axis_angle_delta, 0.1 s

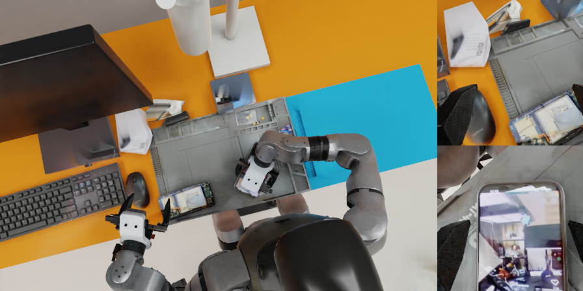R 135 14 23, -48 33 -82, 67 74 -9, 82. L 165 276 169, 74 -32 -59, -39 -92 0, 82. Camera 183 100 801, 10 -2 -99, -25 -97 0

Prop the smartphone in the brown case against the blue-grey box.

right position: -0.3 -0.2 -0.6; rotation: 0.68 -0.70 0.23 2.8
